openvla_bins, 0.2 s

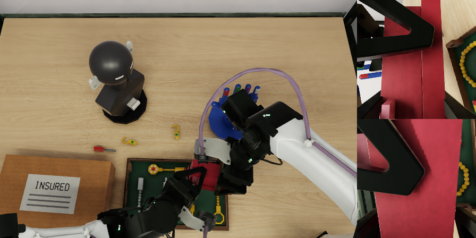R 97 136 766, -39 58 71, 13 -73 67, 70. L 46 135 755, 65 -48 59, -21 63 75, 47. Camera 871, 1 -40 -92

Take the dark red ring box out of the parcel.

128 128 128 129 128 128 194 128 128 128 128 128 128 101
